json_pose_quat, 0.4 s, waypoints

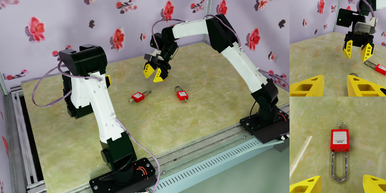R 402 -13 70, -28 73 -62, 94 34 -1, 47. L 397 203 135, 41 -91 3, -90 -40 20, 26. Camera -492 481 693, 72 -37 -58, -46 -89 0
{"right": {"position": [0.402, -0.013, 0.070], "rotation": [0.361, -0.518, -0.736, -0.245], "gripper": 0.047}, "left": {"position": [0.397, 0.203, 0.135], "rotation": [0.447, 0.621, -0.318, 0.561], "gripper": 0.026}}

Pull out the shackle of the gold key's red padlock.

{"done": true}
